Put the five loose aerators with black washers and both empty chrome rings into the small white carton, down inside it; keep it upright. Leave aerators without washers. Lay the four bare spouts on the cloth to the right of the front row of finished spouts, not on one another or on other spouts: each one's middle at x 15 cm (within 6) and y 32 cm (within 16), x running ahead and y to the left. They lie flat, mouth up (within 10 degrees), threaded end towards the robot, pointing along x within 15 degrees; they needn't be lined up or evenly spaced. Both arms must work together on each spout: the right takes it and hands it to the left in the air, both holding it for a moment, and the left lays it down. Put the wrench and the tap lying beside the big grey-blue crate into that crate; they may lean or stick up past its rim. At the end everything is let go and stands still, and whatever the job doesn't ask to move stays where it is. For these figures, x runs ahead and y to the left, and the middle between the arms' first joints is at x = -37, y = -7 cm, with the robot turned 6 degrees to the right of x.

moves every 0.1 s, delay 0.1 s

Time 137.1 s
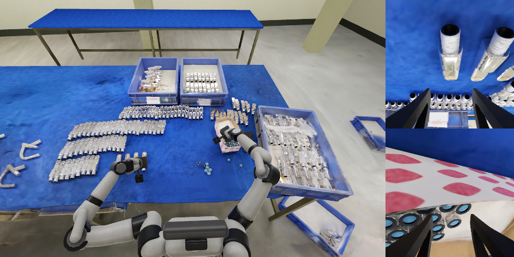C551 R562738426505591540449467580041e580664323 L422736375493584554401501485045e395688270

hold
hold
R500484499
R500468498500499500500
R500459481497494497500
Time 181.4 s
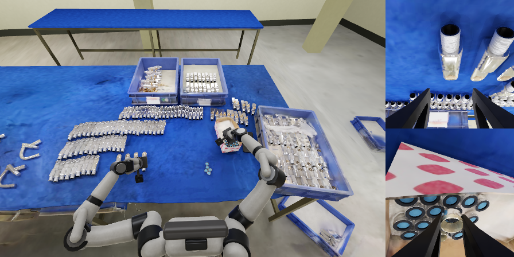C551 R565737419504595532449474582022e584662320 L422736375493584554401501485045e395688270

R499503500
R499502500
R498502499
R498502499
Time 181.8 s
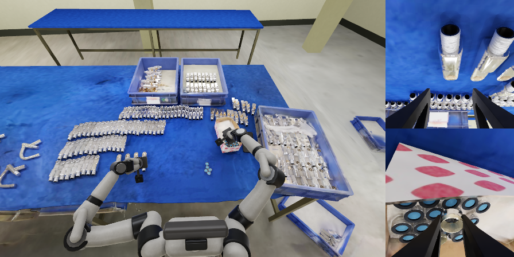C551 R565738419504595532449474582022e584663321 L422736375493584554401501485045e395688270

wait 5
R500500500500500500522
R500500500500500500522
R500500500500500500520
hold
hold
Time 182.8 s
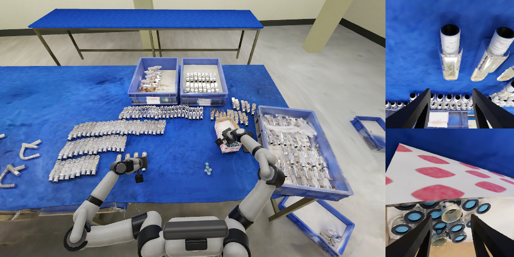C551 R565738419504595532449474582042e584662320 L422736375493584554401501485045e395688270

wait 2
R500489500
R500478500
R500463497
R500454495
R500454487
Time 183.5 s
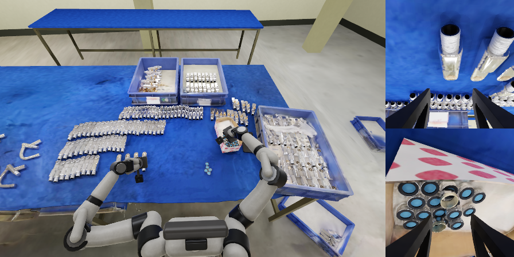C551 R566729418505595531450475583042e585658318 L422736375493584554401501485045e395688270

R500457480
R500473486
R502486497
R502496500
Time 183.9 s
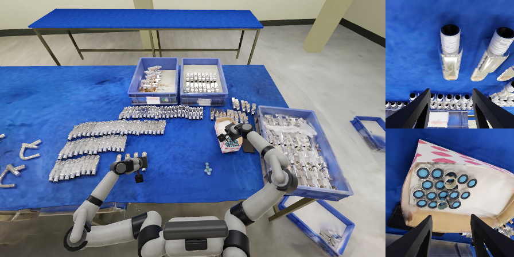C551 R565718413503595532449474582042e589653312 L422736375493584554401501485045e395688270

hold
hold
hold
hold
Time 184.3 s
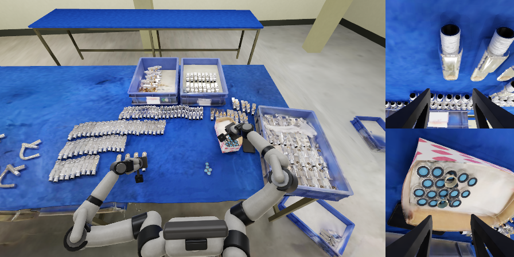C551 R566718413503595532449474582042e589653312 L422736375493584554401501485045e395688270

hold
hold
hold
hold
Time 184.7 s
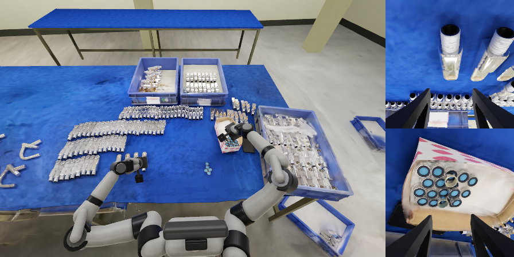C551 R566718413503595532449474582042e589653312 L422736375493584554401501485045e395688270

hold
hold
hold
hold
